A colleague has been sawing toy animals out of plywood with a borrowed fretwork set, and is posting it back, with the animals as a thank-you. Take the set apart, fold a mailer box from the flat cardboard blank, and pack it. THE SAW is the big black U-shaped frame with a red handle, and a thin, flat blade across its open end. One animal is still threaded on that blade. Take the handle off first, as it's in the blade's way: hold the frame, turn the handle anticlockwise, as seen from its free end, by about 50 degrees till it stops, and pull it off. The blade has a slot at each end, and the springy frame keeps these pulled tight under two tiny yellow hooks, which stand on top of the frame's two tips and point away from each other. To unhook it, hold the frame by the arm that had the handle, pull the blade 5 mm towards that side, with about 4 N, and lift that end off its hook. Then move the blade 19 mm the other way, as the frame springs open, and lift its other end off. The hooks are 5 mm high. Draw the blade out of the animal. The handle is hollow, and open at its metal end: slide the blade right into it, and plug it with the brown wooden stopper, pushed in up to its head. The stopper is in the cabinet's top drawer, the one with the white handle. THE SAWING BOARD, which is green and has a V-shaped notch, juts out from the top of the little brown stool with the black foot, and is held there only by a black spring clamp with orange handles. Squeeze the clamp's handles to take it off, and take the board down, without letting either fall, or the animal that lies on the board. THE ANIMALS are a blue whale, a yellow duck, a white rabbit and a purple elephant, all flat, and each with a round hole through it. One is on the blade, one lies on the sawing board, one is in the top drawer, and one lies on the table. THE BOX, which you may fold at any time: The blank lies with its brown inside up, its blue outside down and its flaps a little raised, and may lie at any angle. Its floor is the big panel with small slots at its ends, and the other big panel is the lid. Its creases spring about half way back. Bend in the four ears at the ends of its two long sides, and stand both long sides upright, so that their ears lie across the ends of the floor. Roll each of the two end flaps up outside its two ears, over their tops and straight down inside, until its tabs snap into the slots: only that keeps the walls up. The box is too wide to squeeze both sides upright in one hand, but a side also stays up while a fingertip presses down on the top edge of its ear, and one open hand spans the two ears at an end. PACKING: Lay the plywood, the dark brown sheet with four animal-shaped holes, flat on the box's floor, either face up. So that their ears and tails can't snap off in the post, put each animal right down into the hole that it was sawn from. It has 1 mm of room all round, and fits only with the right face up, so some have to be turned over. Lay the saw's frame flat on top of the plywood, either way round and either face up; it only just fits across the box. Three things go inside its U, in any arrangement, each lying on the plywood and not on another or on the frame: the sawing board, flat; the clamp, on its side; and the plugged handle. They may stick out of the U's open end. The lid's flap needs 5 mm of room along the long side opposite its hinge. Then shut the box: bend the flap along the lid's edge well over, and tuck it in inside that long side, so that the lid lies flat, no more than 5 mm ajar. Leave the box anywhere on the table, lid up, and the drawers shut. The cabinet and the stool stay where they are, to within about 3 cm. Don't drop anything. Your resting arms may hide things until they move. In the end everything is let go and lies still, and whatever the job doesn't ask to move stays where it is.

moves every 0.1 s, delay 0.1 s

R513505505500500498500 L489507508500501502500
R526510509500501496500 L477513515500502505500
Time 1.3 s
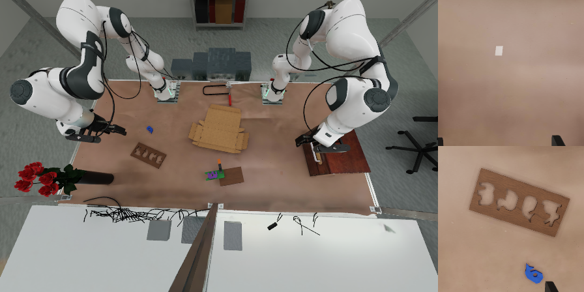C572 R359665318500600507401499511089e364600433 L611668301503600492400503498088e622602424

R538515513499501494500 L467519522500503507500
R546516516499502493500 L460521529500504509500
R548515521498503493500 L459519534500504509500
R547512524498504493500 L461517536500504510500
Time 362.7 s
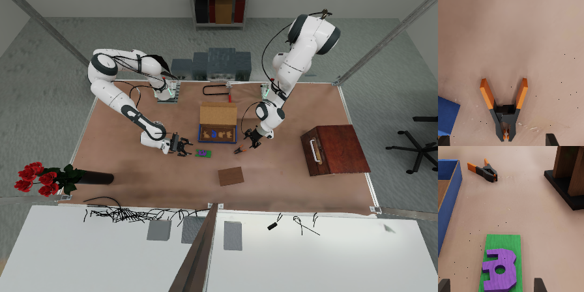C572 R445746319583555493492500400073e338637396 L551744330463591480548500412079e608608418

R502501498 L500502499
R501501498 L500502498
R501501498 L499502498
R501501497 L499502498
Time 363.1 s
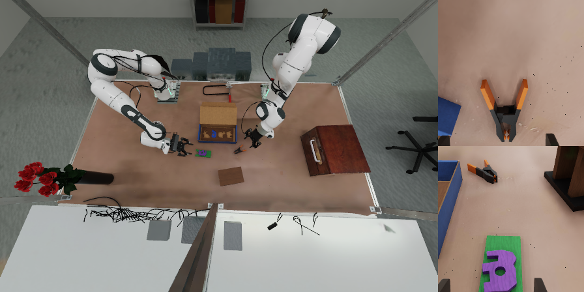C572 R445746319583555493492501400073e338637396 L551744330463591480548500412079e608607419

R501501498 L499502498
R501500498 L499502498
R501500498 L499502498
L499502498
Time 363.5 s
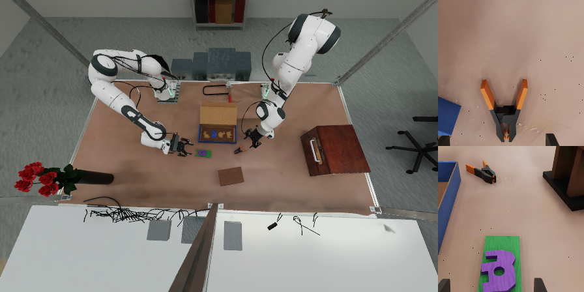C572 R445747318584554493491501400073e338638396 L551744330463591480548500412079e608607419

L499502498
L499502498
L499502498
L499502498
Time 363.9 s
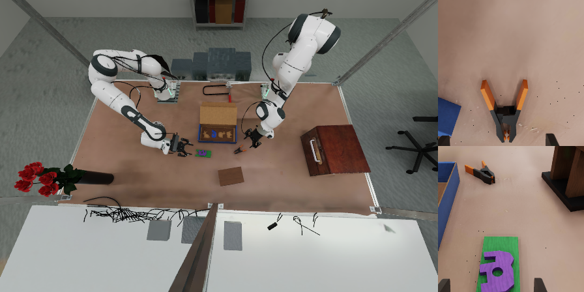C572 R445747318584554493491501400073e338638396 L551744330463591480548500412079e608607418

L499501498
L499500497
L499499497
L499499497
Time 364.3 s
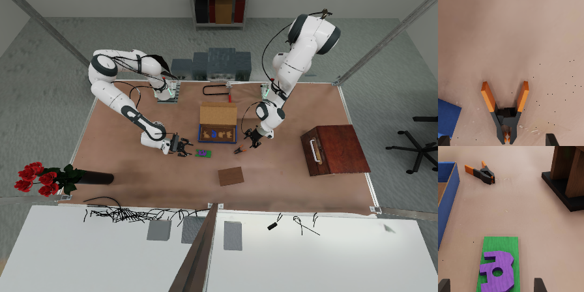C572 R445747318584554492491501400073e338638396 L551744330463591481548500412079e608608418

L499500498
hold
hold
hold
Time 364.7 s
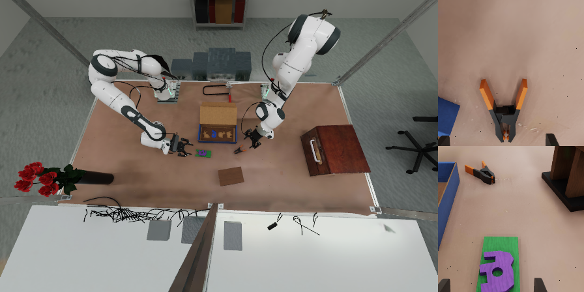C572 R445747318584554492491501400073e338638396 L550744329463591480548500412079e608608418

hold
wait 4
R501500501503505503510 L503485502
R503500501505509505510 L506470503499501500500
R504500503507512507510 L509458505
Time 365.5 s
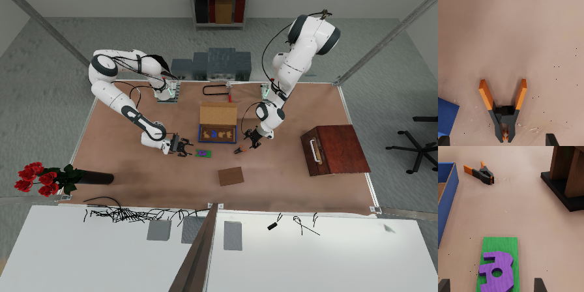C572 R445747318583555491489501401078e338638396 L551744329463591480547500412079e609607418

R506499507510515510500 L512452510500506499500
R506497510513518513500 L516452517500510498500
R504495511514520515500 L519463522500516496500
R502493512514521516500 L520474525499520494500
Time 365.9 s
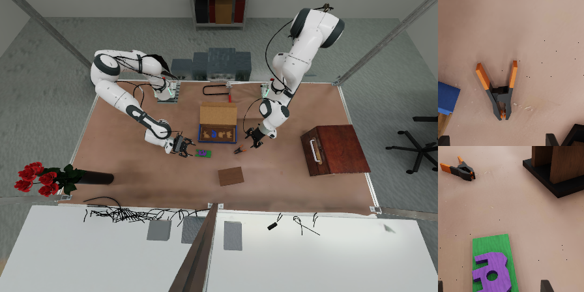C572 R450748317577561483471511405083e345635395 L552731328463591482539497408079e611603425

R499492511514521517500 L519482525499523493500
R496492510514522517500 L518487523498526492500
R495491508514522517500 L518487522498527492500
R494489507513523516500 L518487520497527493500
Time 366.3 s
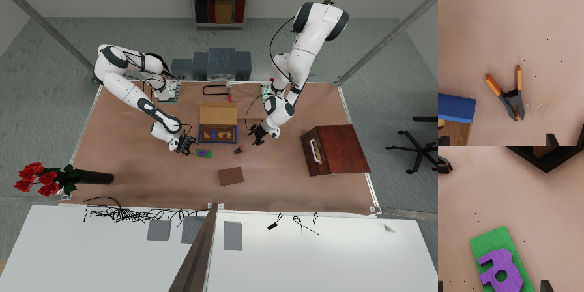C572 R453750319564574479450520415083e361627399 L555727332466593489516494402079e614601430

R495488506512523516500 L517485519497527493500
R496487506512522515500 L516483518497528493500
R496487507512522515500 L515483518497528493500
R496488508513522514500 L514482517497528493500
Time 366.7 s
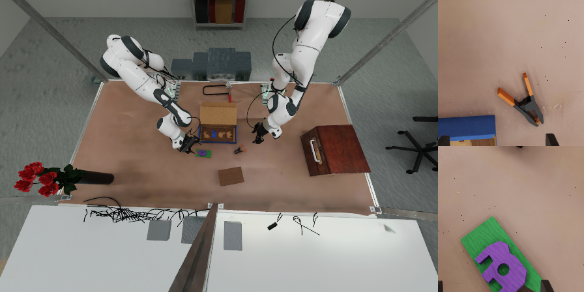C572 R456749320548585477430521432083e380620407 L559725336471596494489491401079e616600432

R496489508513522514500 L514482515498528493500
R496489507513522513500 L514482515498528493500
R497490505513522513500 L514482514498527494500
R498490503513523513500 L514482514497527494500
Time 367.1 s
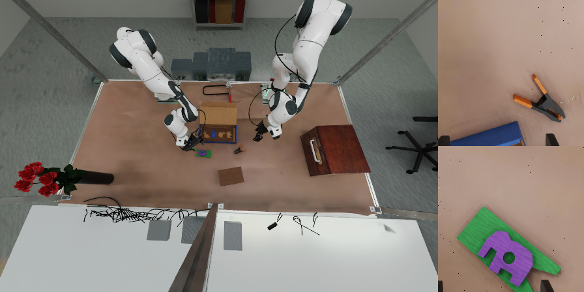C572 R458749323532593480415519451083e393617415 L562722339478597499462490408079e617599435

R497490501513523513500 L514482514497528494500
R498491499513523513500 L514482515498528493500
R498493498513523514500 L513481515498528493500
R498496495512523515500 L513481514498528493500
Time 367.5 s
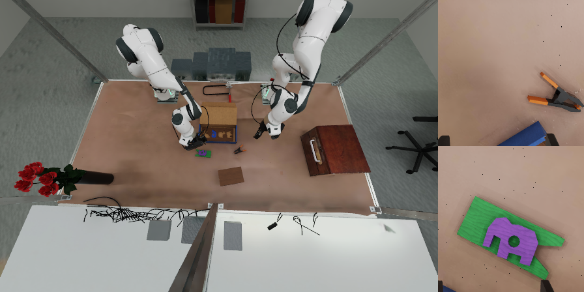C572 R460746326520597488406515470083e400617419 L565720341484599501441491420079e617598437

R498500493512523515500 L512482514498528494500
R498501492511524516500 L511482515498528494500
R496502489507517513500 L507485513498520496500
R493502487503511510500 L507485513498519496500
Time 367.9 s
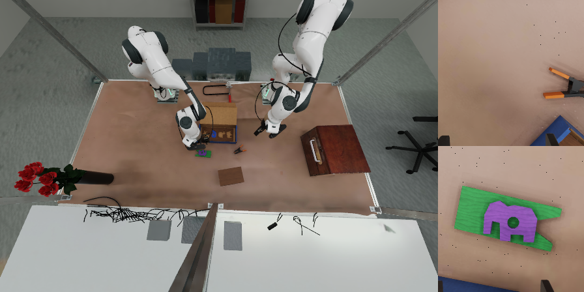C572 R463746329507600501400507494083e405621419 L569716343491600502421494440079e618597440

R490501487500506507500 L507486513499518496500
R486499489499505506500 L508487514499518495500
R485497490499504506500 L508487514499518495500
R486495491499504506500 L507487514499518496500
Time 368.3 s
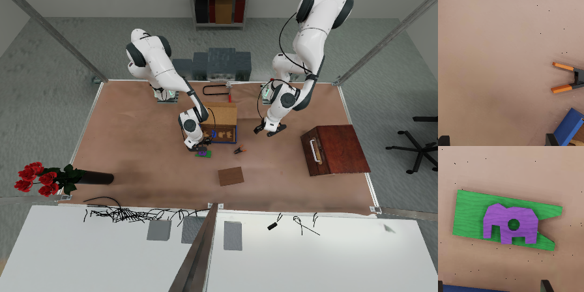C572 R463747327504600501400504497083e407624418 L570714345496600501412497453079e618597442

R490495493500503504500 L507487515499518496500
R494497496500502503500 L507488514499515497500
R498500498 L506490513499511498500
R499502500 L504492512500507499500
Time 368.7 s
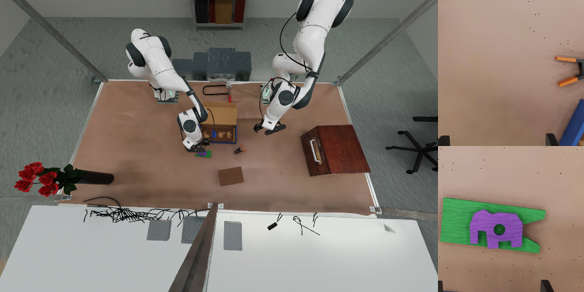C572 R460745325501600501400501499083e407624418 L571713345499600500407499464079e618597444

R501503501 L504494512500505499500
R500502500 L504495512500504499500
L504495512500503499500
L503495511
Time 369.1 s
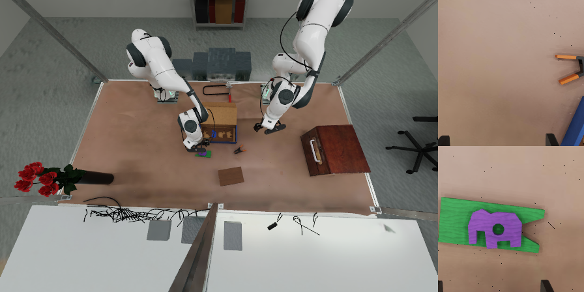C572 R460746326500600501400500500083e407624418 L572712346500600500406500467079e618596445

L502496508
L500498505
L499500502
hold
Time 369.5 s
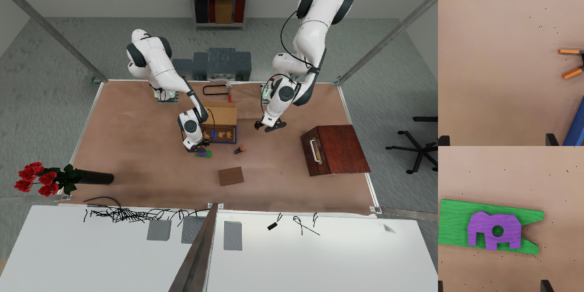C572 R460746325500600501400500500083e407624418 L573710349501600500405500469079e619596448

L499502498
L499502497
L499501497
L499501497
L499501497
L499501497
L498501497
L498501497
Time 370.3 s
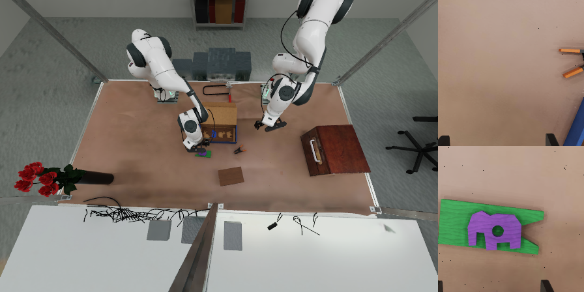C572 R460746325500600501400500500083e407624418 L573711349501600500405500469079e619596448

L498501498
L498501497
L498501497
L498500497
L498500497
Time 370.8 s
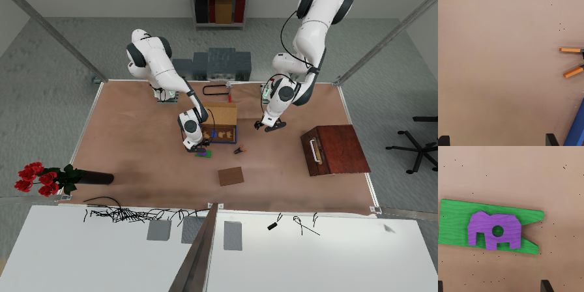C572 R460746325500600501400500500083e407624418 L573711349501600500405501469079e619596448

L499500498
hold
hold
hold
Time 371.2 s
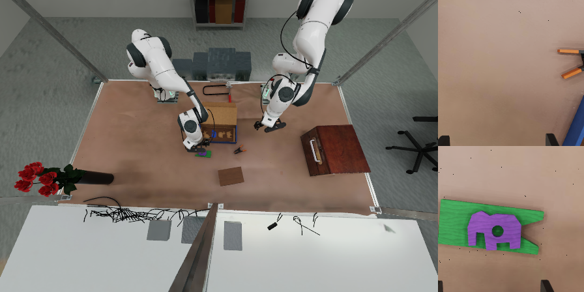C572 R460746325500600501400500500083e408625417 L572711348500600500405500469079e619596447

hold
R502513495
R503526488
R503529487
R504535481
R507536479
R509534479
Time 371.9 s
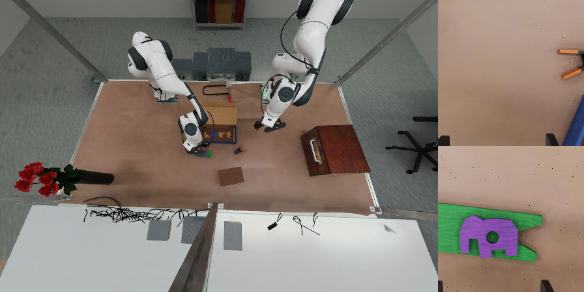C572 R459753323499600502400499500083e408628414 L572711348500600500405500469079e619596447

R510529481498501498500
R510525485
R510521488
R509518491
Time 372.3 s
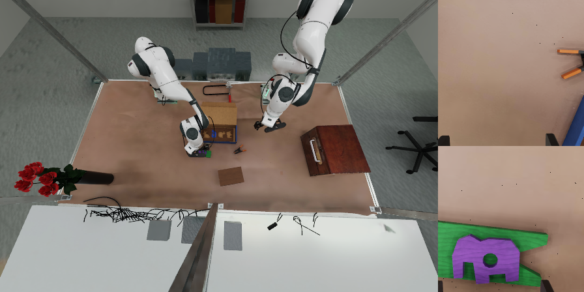C572 R459759320498600501400498500083e410633411 L572711348500600500405500469079e619596447

R509515492
R509515493
R509516494
R509515494
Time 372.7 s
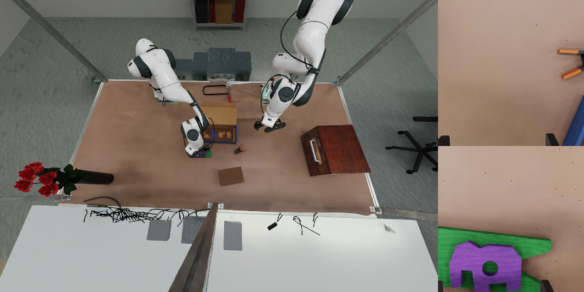C572 R459762320498600501400498500083e410635410 L572711348500600500405500469079e619596447

R508515494
R508514494
R508512494
R508510494
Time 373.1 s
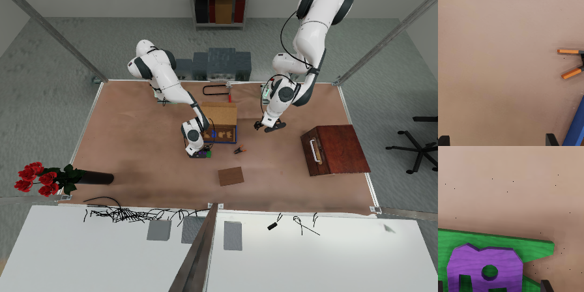C572 R459764320498600501400498500083e411636410 L572711348500600500405500469079e619596447

R509508494
R509508494
R507507495
R504506497
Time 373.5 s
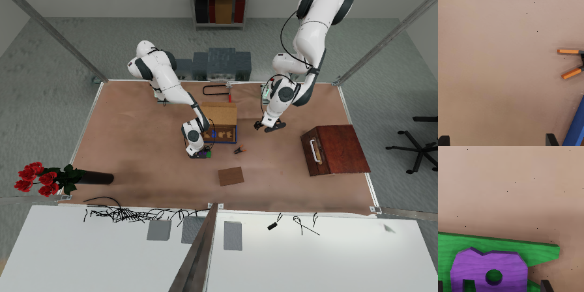C572 R460765319500600500400500501083e411637409 L572711348500600500405500469079e619596447

R502504498
hold
hold
R500497501
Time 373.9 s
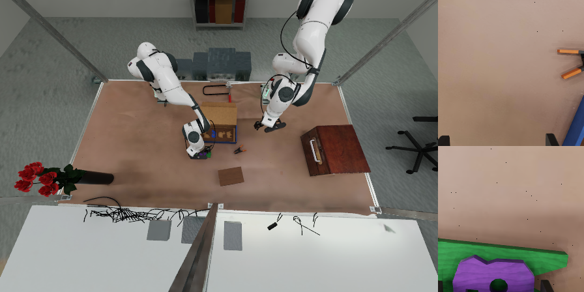C572 R461767318500600500400500501083e412639409 L572711348500600500405500469079e619596447

R499497501
R499498502
R499498502
R499498502
R499498502
R499498502
R499498502
R499498502
R499498502
R499498502
R499498502
R499498502
R499498502
R499499502
R498499503
R498500503
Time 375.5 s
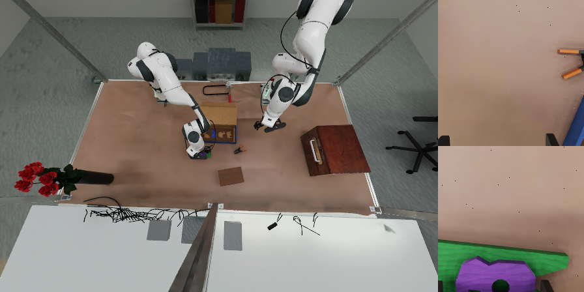C572 R462766317501600500400501501083e412639409 L572711348500600500405500469079e619596447

R498500503
R499500502
hold
hold
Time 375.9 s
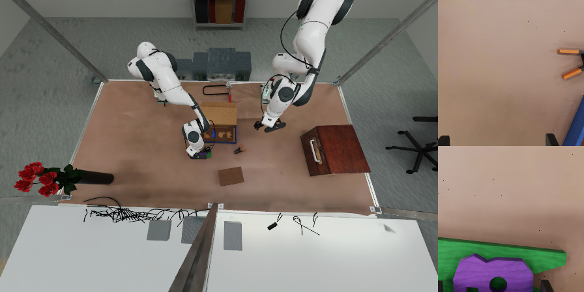C572 R461766318501600500400501501083e412639409 L572711348500600500405500469079e619596447

hold
hold
R500501500
R499502500
R499502500
R499502499
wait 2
R500501498500500500460
R500501498500500500460
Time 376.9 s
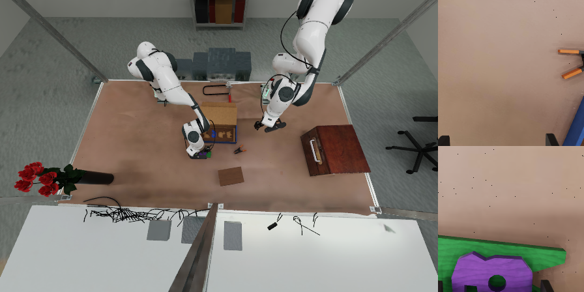C572 R461766319500600501400500501083e412639409 L572711348500600500405500469079e619596447

R500501498500500500460
R500501498500500500460
R500501498500500500460
R501501499500500500460
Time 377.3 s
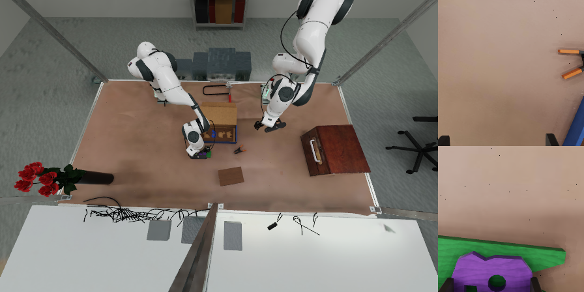C572 R461766318500600501400500501066e411638409 L572711348500600500405500469079e619596447

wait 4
R501491499
R501481499
R501471499
R499464500
R497470500
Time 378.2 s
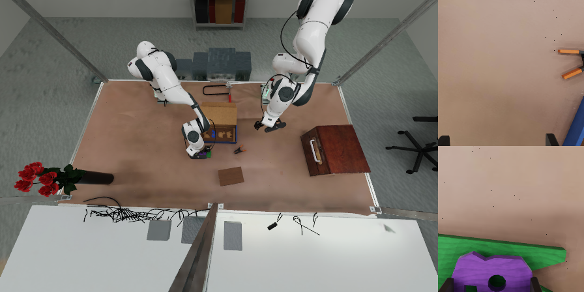C572 R462763318501600501400501500066e411637409 L572711348500600500405500469079e619596447

R495479500
R493490501
R492497501
R492500501
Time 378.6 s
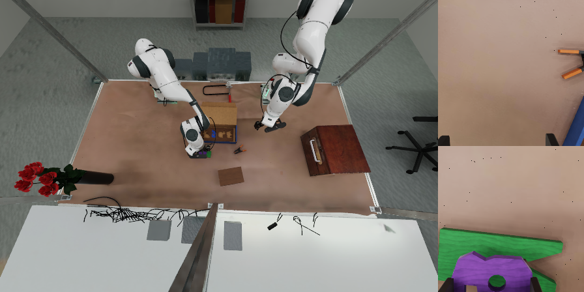C572 R463757318503600501400503501066e410634410 L572711348500600500405500469079e619596447

R493500501
R494499501
R495498500
R497497500
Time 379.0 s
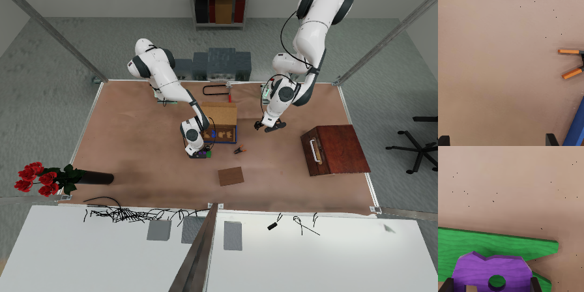C572 R461757318501600501400501500066e410634410 L572711348500600500405500469079e619596447

R499497501
R500497501
R501499501
hold
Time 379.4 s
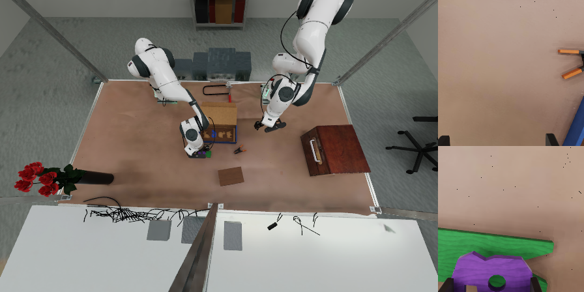C572 R461756318501600501400501500066e409634411 L572711348500600500405500469079e619596447

hold
hold
hold
hold
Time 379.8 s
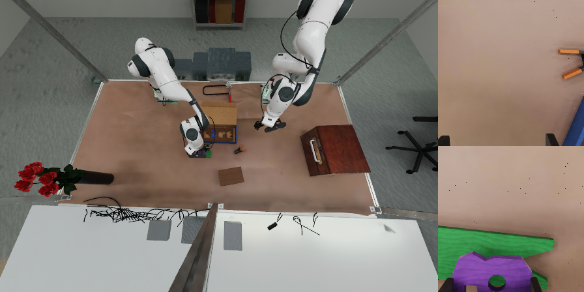C572 R461757318500600501400500501066e410633411 L572711348500600500405500469079e619596447

hold
R512484506500506500490
R524467514500513500490
R536459522500518500490
R542455528501520500490
R543467530501521500490
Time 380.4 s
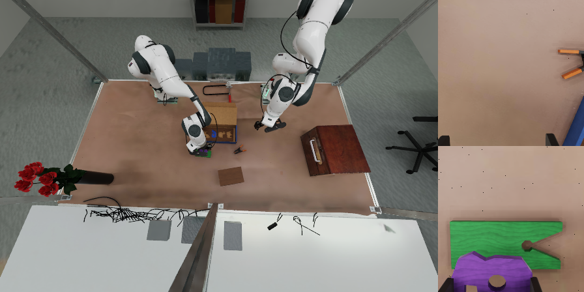C572 R467750322501600500401501514066e411631414 L572711348500600500405500469079e619596447

R541481528501522501490
R529494520501517501490
R529501518501517501490
R531502517501519501490
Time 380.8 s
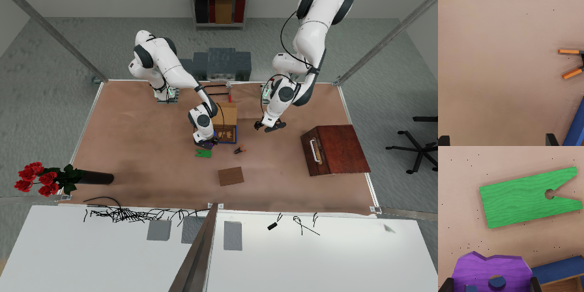C572 R481742332501600500407501536066e414627421 L572711348500600500405500469079e619596447

R527503513501516500490
R533503514501517500490
R538504516501518500490
R534505512501516500490
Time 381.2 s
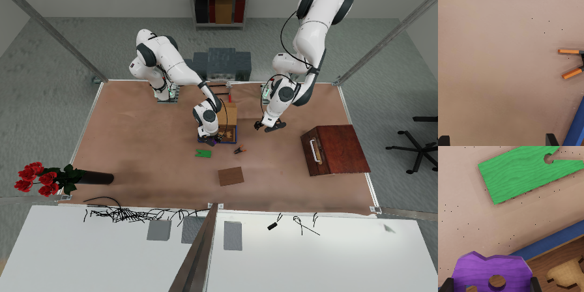C572 R487742337501600499414501551066e416628424 L572711348500600500405500469079e619596447

R538506514501517500490
R541508515501518500490
R536508512502516500490
R540508514502517500490
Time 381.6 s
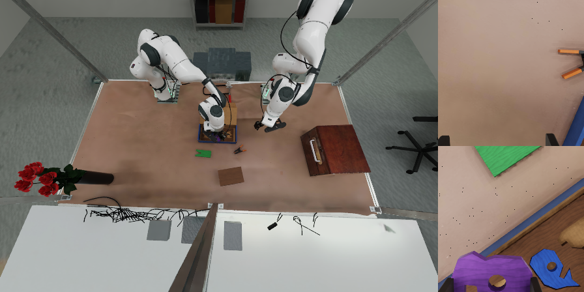C572 R496741343500600499425501566066e420629427 L572711348500600500405500469079e619596447

R543508516502519499490
R538508513502516499490
R541508516502517499490
R544508518502518499490
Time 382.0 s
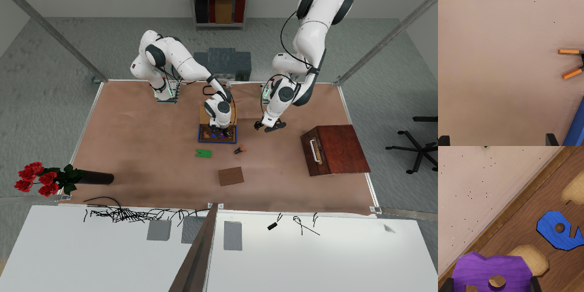C572 R505741349499600499438501578066e424633429 L572711348500600500405500469079e619596447

R539507514502516499490
R542508516502517499490
R542509517502517499490
R539509515502516498490
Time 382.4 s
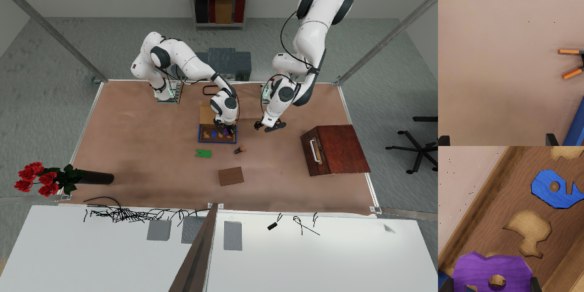C572 R516741355499600499455501589066e428637431 L572711348500600500405500469079e619596447

R537511514502514498490
R532512512502512499490
R528512510502510499490
R525512508502508499490
